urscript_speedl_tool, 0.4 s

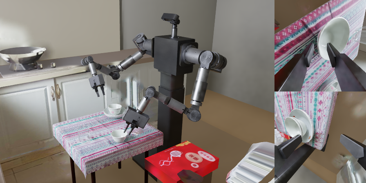R -297 746 1971, 30 90 -30, -62 43 66, 79. L -64 815 1471, -47 88 -3, -88 -47 -6, 26. Camera 878, 0 34 94, 100 0 0

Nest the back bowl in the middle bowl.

speedl(in_tool([0.000, 0.000, 0.000, 0.00, 0.00, 0.00]), a=5) # right
rq_move(0) # right
speedl(in_tool([0.001, -0.001, 0.020, -0.01, -0.01, -0.01]), a=5) # left
rq_move(255) # left
